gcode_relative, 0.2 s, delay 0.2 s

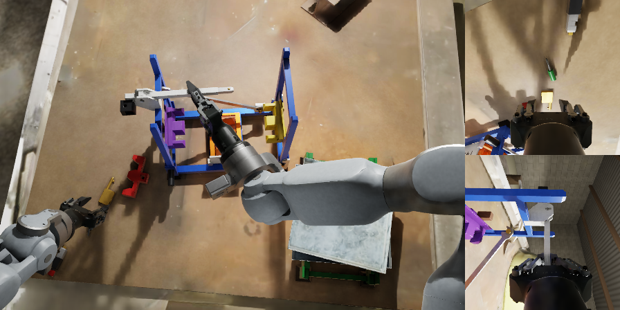R 589 185 305, 79 61 -3, 1 4 100, 12. L 373 419 43, 49 -12 -86, 29 96 3, 51. Camera 156 56 1149, 32 3 -95, 8 -100 0

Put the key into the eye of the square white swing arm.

T1 G91 G1 X0.0 Y0.0 Z0.0 A0.0 B0.0 C0.0 S0.0
T2 G91 G1 X2.5 Y0.0 Z-2.8 A0.0 B0.0 C0.0 S52.2
